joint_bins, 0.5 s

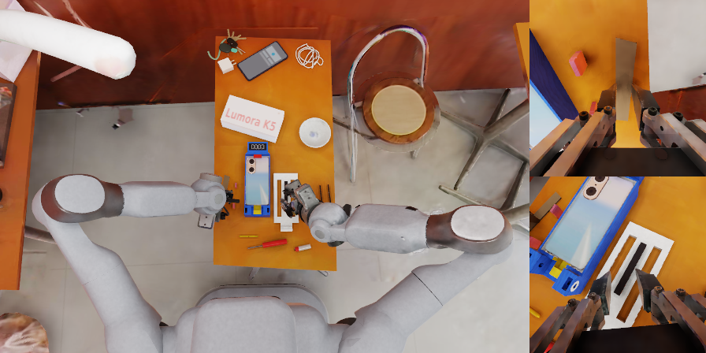R joints 49 39 -110 128 115 -13 34, 401 -99 50, 40 31 -86, 56 -83 -3, 32. L joints -51 -65 110 -113 23 -10 40, 421 104 12, 22 -5 -97, 20 98 0, 18. Camera 118 -30 1391, 25 0 -97, -1 -100 0

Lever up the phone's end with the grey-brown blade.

150 131 117 103 66 88 42 146 128 128 128 128 129 128 127 0
